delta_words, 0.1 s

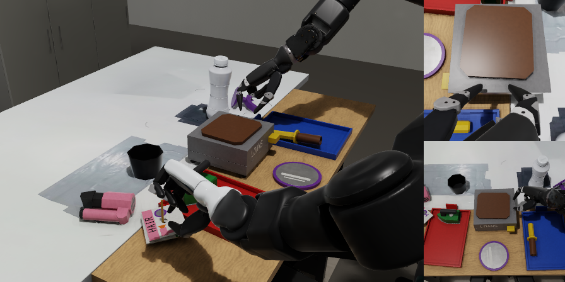R 94 478 1049, -29 82 -50, -87 -1 49, 34, tips 21 68 204, 17 122 203, 3 68 134, -20 76 137, -43 84 138. L -69 495 635, -54 80 26, -15 -39 91, 19, tips 7 93 183, 10 134 180, 20 97 133, 42 104 129, 65 111 125. Camera 578, 0 48 88, 100 -1 0

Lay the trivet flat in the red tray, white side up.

R left 2 up 4 near 1 tipleft 1 open 6t500500500i500500500 L right 2 down 3 near 2 tipaway 1 tipright 1 open 5t500501500i500499500
